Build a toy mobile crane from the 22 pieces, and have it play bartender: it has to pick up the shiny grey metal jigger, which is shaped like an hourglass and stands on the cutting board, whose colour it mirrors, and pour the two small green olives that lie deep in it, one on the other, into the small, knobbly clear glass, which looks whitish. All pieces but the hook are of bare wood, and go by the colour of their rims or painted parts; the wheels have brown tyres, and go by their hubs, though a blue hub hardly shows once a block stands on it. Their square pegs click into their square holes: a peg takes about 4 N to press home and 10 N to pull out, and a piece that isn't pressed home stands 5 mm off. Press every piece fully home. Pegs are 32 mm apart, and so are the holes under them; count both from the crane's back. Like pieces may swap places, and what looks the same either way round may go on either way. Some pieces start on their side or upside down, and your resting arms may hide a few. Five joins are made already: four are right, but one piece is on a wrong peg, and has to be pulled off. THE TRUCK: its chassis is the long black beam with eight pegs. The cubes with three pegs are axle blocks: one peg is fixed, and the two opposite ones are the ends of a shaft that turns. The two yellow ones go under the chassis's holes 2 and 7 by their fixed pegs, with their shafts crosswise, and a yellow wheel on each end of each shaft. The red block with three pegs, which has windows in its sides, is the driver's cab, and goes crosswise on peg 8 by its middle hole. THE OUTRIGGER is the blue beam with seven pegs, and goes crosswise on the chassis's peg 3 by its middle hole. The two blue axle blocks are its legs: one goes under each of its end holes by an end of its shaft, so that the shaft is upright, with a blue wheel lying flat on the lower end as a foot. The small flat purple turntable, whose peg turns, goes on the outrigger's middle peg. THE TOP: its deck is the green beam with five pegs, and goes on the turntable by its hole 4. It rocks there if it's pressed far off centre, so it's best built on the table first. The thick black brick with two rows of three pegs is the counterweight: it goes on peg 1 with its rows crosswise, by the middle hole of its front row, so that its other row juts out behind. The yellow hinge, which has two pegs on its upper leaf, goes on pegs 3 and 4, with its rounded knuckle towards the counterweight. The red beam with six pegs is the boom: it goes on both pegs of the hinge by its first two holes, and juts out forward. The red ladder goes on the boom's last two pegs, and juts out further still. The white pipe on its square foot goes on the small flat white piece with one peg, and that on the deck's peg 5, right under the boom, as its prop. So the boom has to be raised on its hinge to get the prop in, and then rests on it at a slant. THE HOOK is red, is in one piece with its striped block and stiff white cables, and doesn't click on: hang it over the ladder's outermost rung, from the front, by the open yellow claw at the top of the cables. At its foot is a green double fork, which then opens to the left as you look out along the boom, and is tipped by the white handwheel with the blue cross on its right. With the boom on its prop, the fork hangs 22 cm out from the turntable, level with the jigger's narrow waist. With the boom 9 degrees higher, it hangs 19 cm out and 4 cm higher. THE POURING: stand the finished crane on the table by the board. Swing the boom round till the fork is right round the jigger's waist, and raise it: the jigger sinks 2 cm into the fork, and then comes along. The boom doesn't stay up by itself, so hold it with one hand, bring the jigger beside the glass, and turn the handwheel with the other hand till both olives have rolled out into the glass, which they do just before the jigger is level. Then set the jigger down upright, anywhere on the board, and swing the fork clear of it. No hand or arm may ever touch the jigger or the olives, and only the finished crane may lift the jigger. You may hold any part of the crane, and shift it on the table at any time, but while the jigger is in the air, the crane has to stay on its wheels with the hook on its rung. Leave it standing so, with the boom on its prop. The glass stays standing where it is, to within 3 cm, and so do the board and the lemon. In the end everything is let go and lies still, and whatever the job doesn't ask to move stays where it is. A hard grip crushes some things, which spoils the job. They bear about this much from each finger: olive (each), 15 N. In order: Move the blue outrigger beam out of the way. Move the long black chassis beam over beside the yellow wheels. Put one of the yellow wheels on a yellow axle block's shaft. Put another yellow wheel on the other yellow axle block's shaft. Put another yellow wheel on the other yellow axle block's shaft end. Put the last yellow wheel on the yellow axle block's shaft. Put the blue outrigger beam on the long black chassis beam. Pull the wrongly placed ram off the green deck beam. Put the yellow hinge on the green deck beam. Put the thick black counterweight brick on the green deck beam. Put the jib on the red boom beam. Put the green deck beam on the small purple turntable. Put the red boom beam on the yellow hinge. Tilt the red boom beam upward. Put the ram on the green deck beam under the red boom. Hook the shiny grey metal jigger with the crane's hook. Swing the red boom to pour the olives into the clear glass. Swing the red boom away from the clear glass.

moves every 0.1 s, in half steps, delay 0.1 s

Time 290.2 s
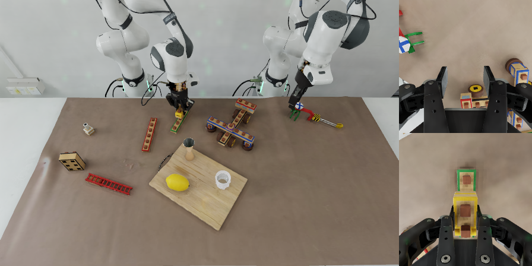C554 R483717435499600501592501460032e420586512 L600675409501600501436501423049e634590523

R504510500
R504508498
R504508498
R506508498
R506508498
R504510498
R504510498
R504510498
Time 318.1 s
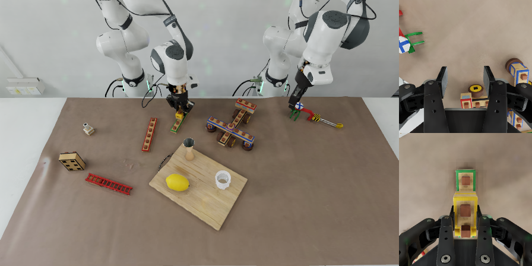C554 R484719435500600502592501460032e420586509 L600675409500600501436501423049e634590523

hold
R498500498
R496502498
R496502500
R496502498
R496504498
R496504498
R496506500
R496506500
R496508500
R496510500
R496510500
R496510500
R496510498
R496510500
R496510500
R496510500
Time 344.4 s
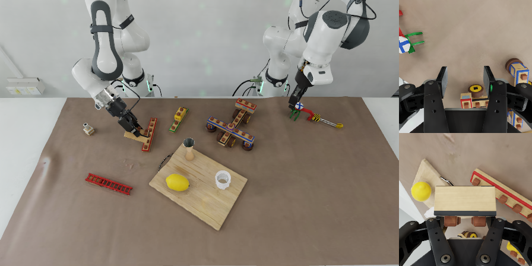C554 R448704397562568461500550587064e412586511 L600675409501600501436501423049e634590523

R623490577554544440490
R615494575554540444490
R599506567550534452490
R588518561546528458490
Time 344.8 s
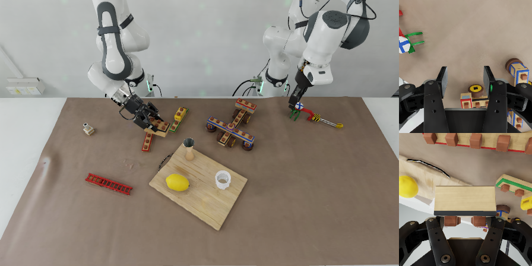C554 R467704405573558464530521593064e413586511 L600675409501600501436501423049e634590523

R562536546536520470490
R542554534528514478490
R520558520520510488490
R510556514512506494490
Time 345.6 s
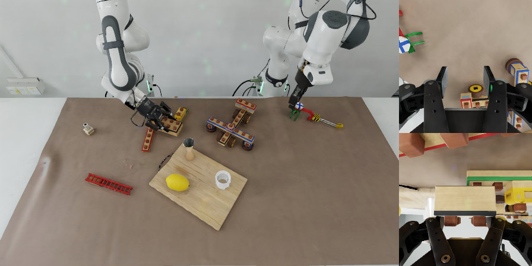C554 R475713411578553466540500592064e415586503 L600675409501600501436501423049e634590523

hold
R502502504
R502502504
R502502504
R500502504
hold
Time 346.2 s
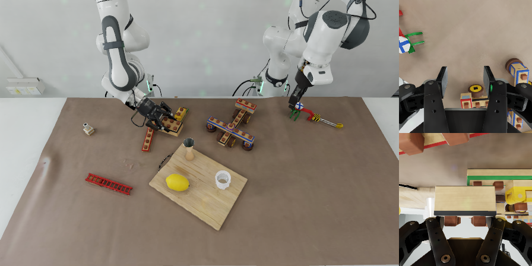C554 R476713411578553466540500592064e415586503 L600675409501600501436501423049e634590523

hold
hold
hold
hold
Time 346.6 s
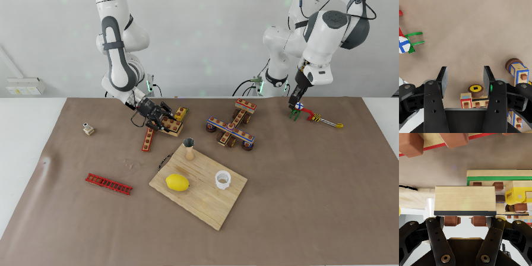C554 R475713411578553466540500592064e415586502 L600675409501600501436501423049e634590523

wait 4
R500502502
hold
R500504502500500502490
R500504500
R500506500
R500506500500502504490
R500508500
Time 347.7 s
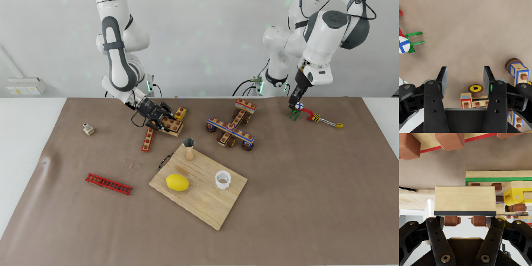C554 R475714412578553466541499591064e415586502 L600675409501600501436501423049e634590523

R500508500
R500508498
R500508498
R498508498
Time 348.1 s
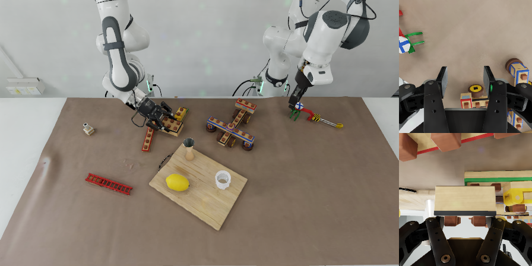C554 R475714412577553466541499591064e415586502 L600675409501600501436501423049e634590523

R498508498
R498508498
R500506498
R502504498
R502504498
R502502496
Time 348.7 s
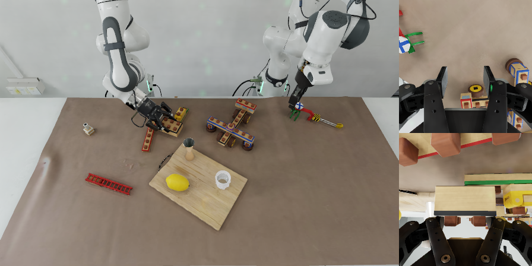C554 R475715412577554466541499591064e415586502 L600675409501600501436501423049e634590523

R500502496
R500500496
R500500494
R500500496
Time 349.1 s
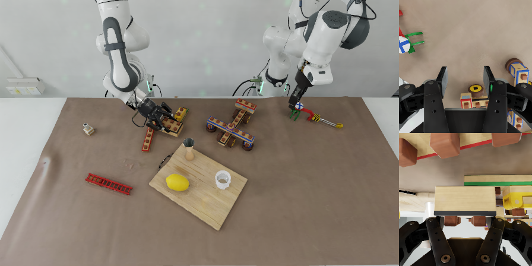C554 R476715412577554466541500591064e415586502 L600675409501600501436501423049e634590523

hold
hold
R498502498
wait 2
R498502500
hold
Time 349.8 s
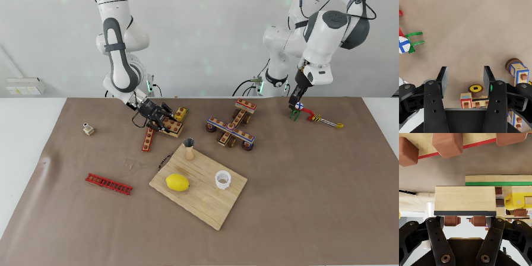C554 R476715412577554466541500591064e415586501 L600675409501600501436501423049e634590523

R498504500
R498504500
R498506500
R500506500
R500504500
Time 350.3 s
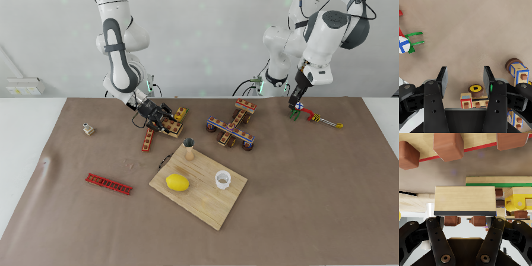C554 R475716412576554465541500591064e416586500 L600675409501600501436501423049e634590523

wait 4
R498508504502500502490
R494518510
R492526514504500504490
R490534518506498506490
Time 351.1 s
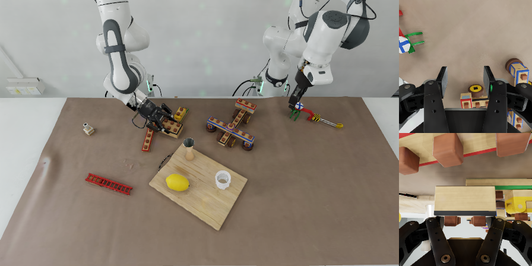C554 R475717412576555465541500591064e416587500 L600675409501600501436501423049e634590523

R488542522506498506490
R488550524508498508490
R488548524506498508490
R488544524506498508490
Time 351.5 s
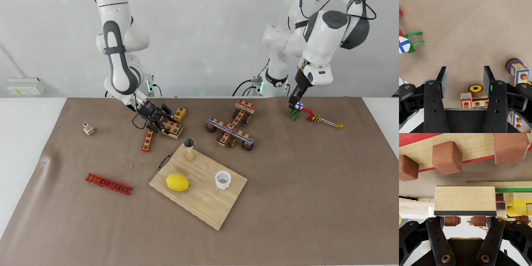C554 R475718412576555465542500591064e416587499 L600675409501600501436501423049e634590523

R490544524506498508490
R490544524506498506490
R492532518506498506490
R496522512504498504490
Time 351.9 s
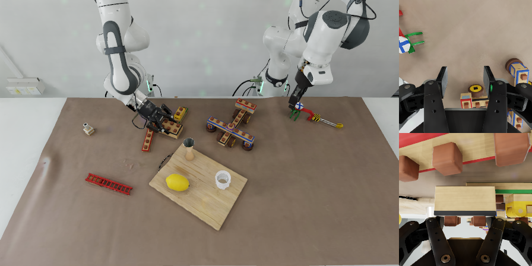C554 R475718412576555465542500591064e416587499 L600675409501600501436501423049e634590523

R498512506502498502490
R502504502500498500490
R502504502
R502504502
R502504502
R502504502
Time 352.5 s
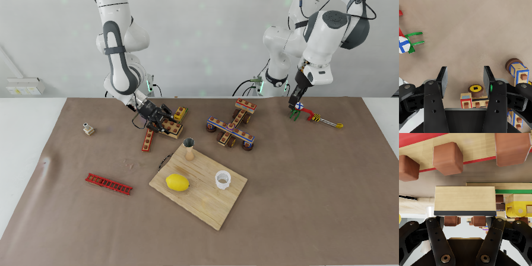C554 R475718412576555465541500591064e416587499 L600675409501600501436501423049e634590523

R502504502
R502504502
R500504502
R500504502
R500504502
R500504502
R500504502502500502518
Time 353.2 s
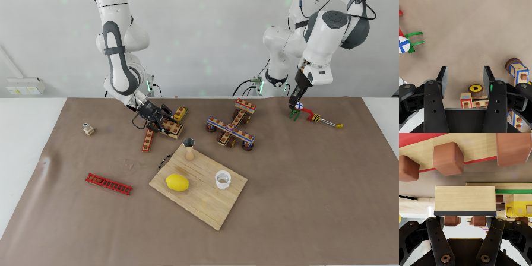C554 R475718412576554465541500591064e416587498 L600675409501600501436501423049e634590523

R500504502502500502518
R500504502502500502518
R500504502502500502514
hold
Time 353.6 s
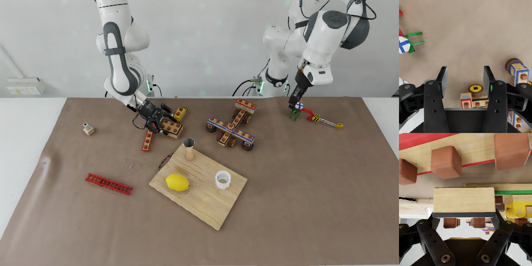C554 R475719412576555466541499591082e416587498 L600675409501600501436501423049e634590523

R498496500
R498494500
R498494500
R498494502
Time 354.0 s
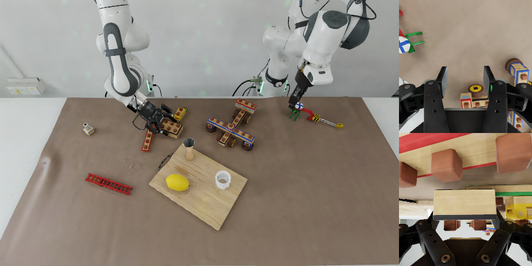C554 R475719412576555466541499591082e417587497 L600675409501600501436501423049e634590523

R500494502
R500494504
R488484508
R478476514
R458446518496496502500
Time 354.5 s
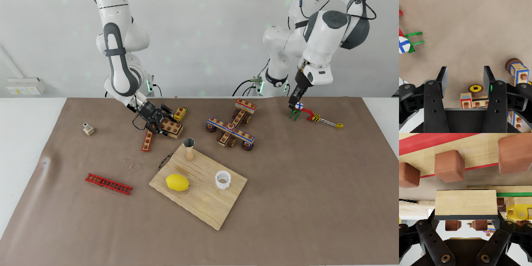C554 R475719412576556466541500591082e416587499 L600675409501600501436501423049e634590523

R438420520490494504500
R426376509480488512471
R424344501472482518471
R428334487462470530472
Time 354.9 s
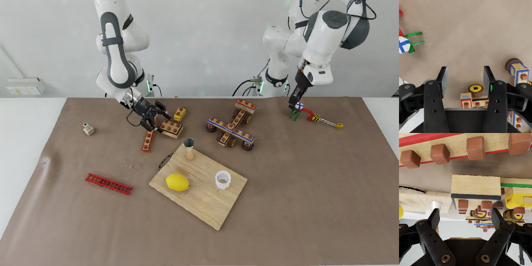C554 R467708410574560469533508594066e413587511 L600675409501600501436501423049e634590523

R432340479456462538488
R432380469454454542500
R434420462456448544500
R436466456460442546500
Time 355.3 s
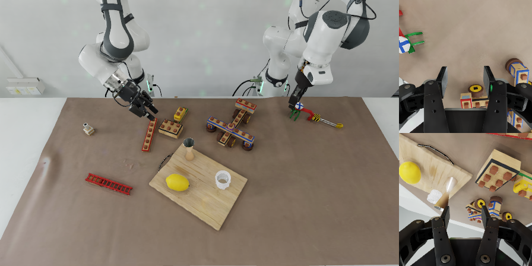C554 R457685405566568468507537593053e410588528 L600675409501600501436501423049e634590523

R434496450462436548500
R432512445466430548500
R432520441470428546500
R432524435472426546500
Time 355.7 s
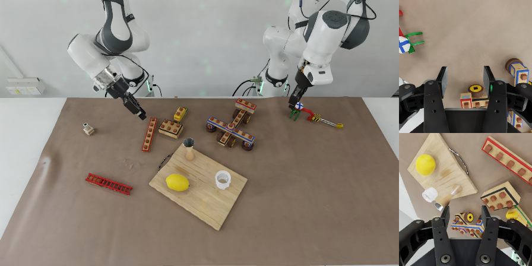C554 R448682397555578471466553578053e411588526 L600675409501600501436501423049e634590523

R431524433474424544500
R430524435478422544500
R428522437482422544500
R428522437484420542500
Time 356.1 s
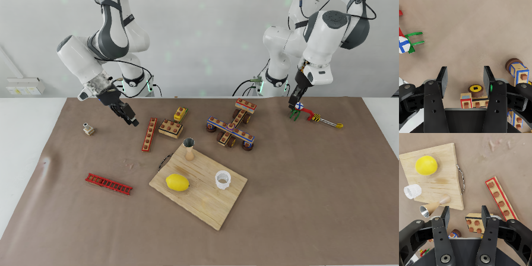C554 R439683387545586476428550548053e411586515 L600675409501600501436501423049e634590523

R426522439486420542500
R424522439490418540500
R424522439492418540500
R422522439496416540500
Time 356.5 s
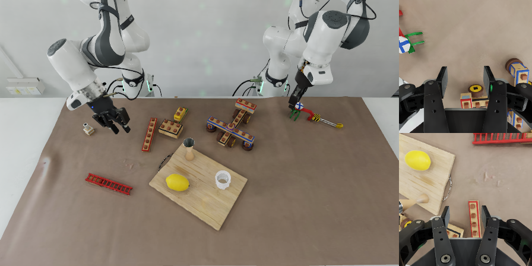C554 R430682378533593482406534508053e412586504 L600675409501600501436501423049e634590523

R422524439498416538500
R420524439502414538500
R418524439504414536500
R418528441508414536500
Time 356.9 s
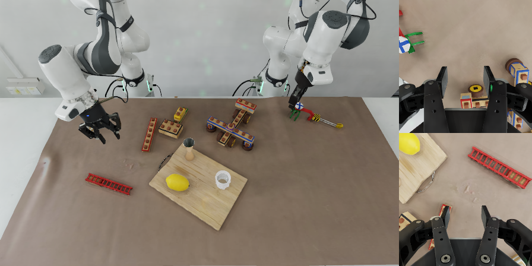C554 R421682368519597488407514465053e412588493 L600675409501600501436501423049e634590523

R416530441510414534500
R416552441514412534500
R414570441518412532500
R418606445520420530500
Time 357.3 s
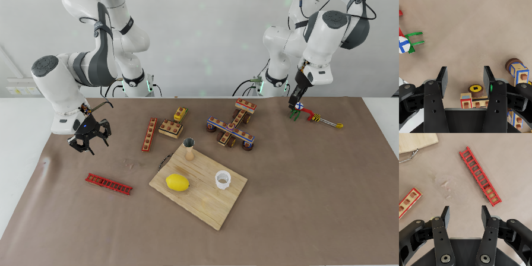C554 R412685359506600494431499427053e412591481 L600675409501600501436501423049e634590523

R422636449522426526500
R432646459520438522500
R438646464518448518500
R448626476514464514500
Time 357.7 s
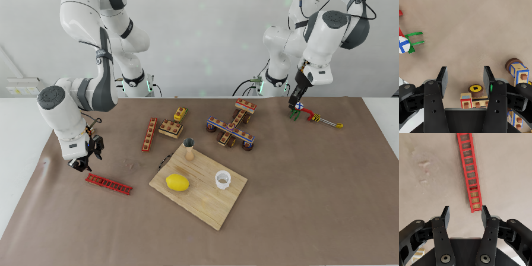C554 R405703352495600500460498409053e413597467 L600675409501600501436501423049e634590523

R456606486512474510500
R462578496510484508500
R468560502508490506500
R470538506506494504500
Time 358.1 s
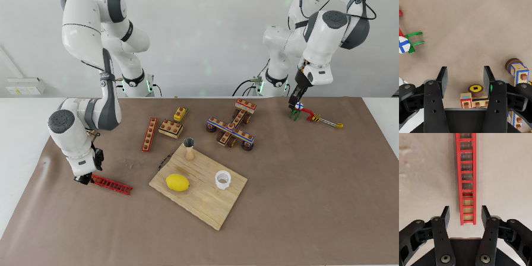C554 R402716349491600502468499405053e413603459 L600675409501600501436501423049e634590523

R472526508506494504500
R474520508506496502500
R474520510506496502500
R474520510506496502500
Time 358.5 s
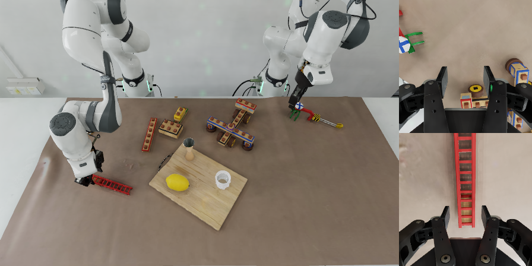C554 R402717349491600502469499405053e412603459 L600675409501600501436501423049e634590523

R476520510506496502500
R480520510506498502500
R488516508
R496508506
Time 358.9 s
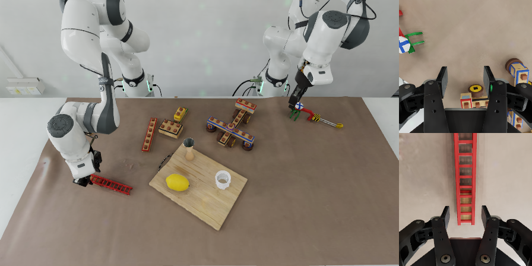C554 R399719350490599504470501405053e412604458 L600675409501600501436501423049e634590523

hold
R502496500
R500494500
R500496500
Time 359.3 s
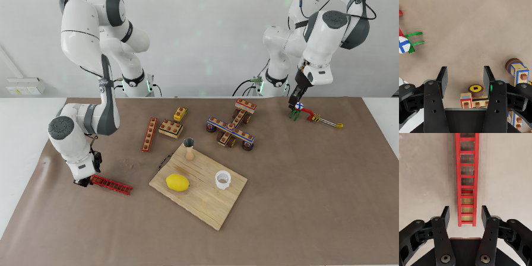C554 R399719350490599504470501404053e412604457 L600675409501600501436501423049e634590523

hold
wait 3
R498508502
R496516502
R496522502
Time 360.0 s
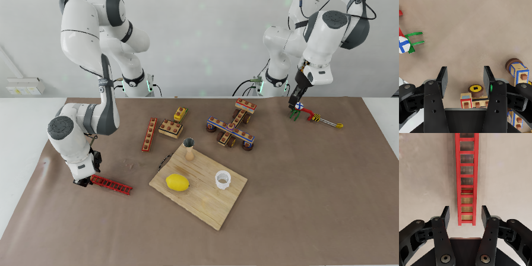C554 R399719350490599505470502405053e412604457 L600675409501600501436501423049e634590523

R496524502
R498524500
R498524498
R498524496
